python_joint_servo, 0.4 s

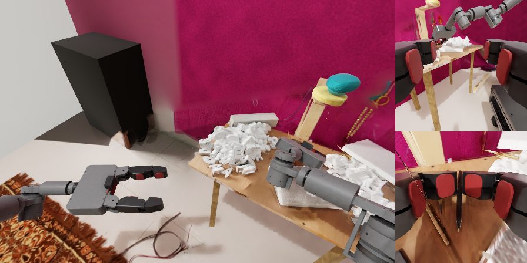R joints 143 -86 19 45 -6 -81 -78, 784 -578 25, 54 -65 -53, -76 -64 0, 2. L joints -118 -64 148 -29 29 -90 -44, 512 123 128, 1 -100 -1, -100 -1 -4, 106. Torso joints 434. Base. Camera 133 -2 718, 76 -1 -65, -1 -100 0
right.servo_j([2.504, -1.495, 0.331, 0.788, -0.097, -1.419, -1.358])
right.gripper.move(0.002)
left.servo_j([-2.064, -1.120, 2.575, -0.500, 0.504, -1.569, -0.762])
left.gripper.move(0.106)
torso.move(0.434)
base.move(0.000, 0.000, 0.000)

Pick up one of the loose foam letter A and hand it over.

right.servo_j([2.497, -1.373, 0.396, 1.164, -0.117, -1.577, -1.493])
right.gripper.move(0.085)
base.move(0.000, 0.000, 0.001)
